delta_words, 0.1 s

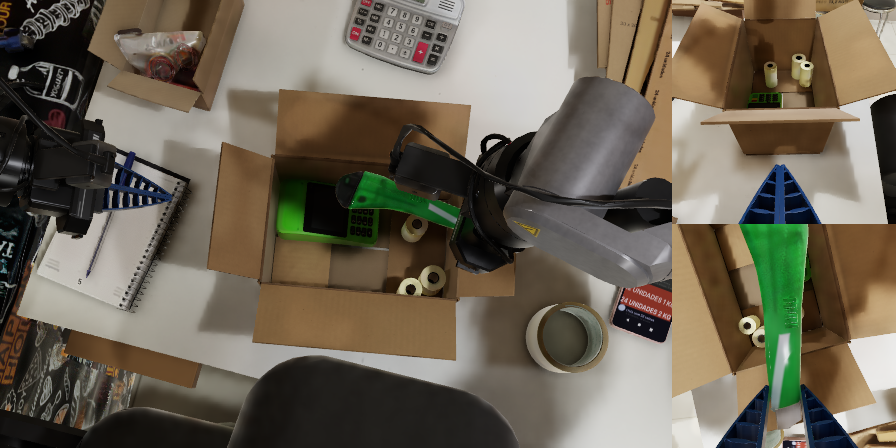R 144 865 172, -13 99 6, 34 -1 94, 22. L -196 902 209, 84 53 -7, -8 0 -100, 0. Camera 1122, 0 98 19, 100 0 0

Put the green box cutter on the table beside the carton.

R right 53 up 3 near 4 cw 15 close 22 L right 0 tipaway 0
